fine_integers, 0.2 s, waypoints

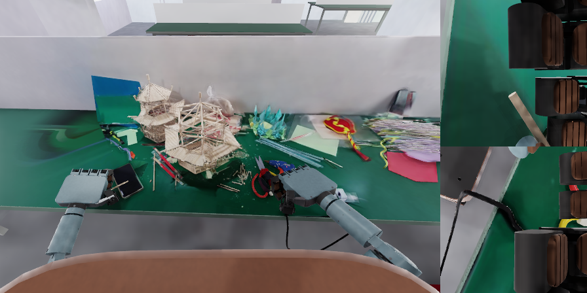R 343 -202 79, -19 4 -98, -98 6 19, 24, tips -73 -78 104, -73 -110 110, -51 -122 109, -14 -82 62, 5 -92 53. L 419 399 38, 18 18 -97, 87 42 24, 4, tips -71 86 96, -67 101 100, -40 97 88, -12 82 61, 8 91 52. Base. Camera 57 -2 601, 72 -1 -70, -1 -100 0
34305,-20179,7934,20646,-22029,-2458,2436,-7280,-7757,10413,-7350,-11006,11049,-5144,-12195,10917,-1410,-8156,6179,544,-9207,5310,41895,39899,3765,16108,26065,3886,369,-7136,8617,9575,-6691,10143,10014,-4000,9725,8830,-1210,8231,6074,837,9123,5211,0,0,0

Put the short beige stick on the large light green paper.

34472,-19811,7910,20535,-22202,-2370,2414,-7267,-7723,10441,-7369,-11049,11071,-5161,-12236,10935,-1410,-8152,6169,543,-9195,5277,41758,39687,3929,16101,26076,3882,0,-7179,8576,9638,-6720,10222,10070,-4002,9731,8837,-1211,8247,6109,837,9144,5270,1,7,-1
